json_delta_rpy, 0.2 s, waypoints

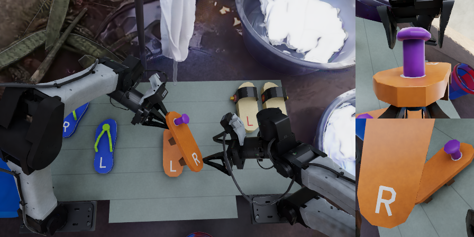R 172 -117 236, 9 84 -53, 72 -43 -55, 97. L 247 10 261, -51 -82 -26, -81 35 47, 17. Camera 55 3 883, 31 -3 -95, -3 -100 2

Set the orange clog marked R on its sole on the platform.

{"right": {"position": {"x": 0.8, "y": 0.2, "z": -0.9}, "rotation": {"roll": -0.8, "pitch": 1.4, "yaw": -2.8}, "grip": 1.00}, "left": {"position": {"x": 0.0, "y": 0.1, "z": -0.4}, "rotation": {"roll": 0.2, "pitch": 0.0, "yaw": 0.0}, "grip": 0.00}}
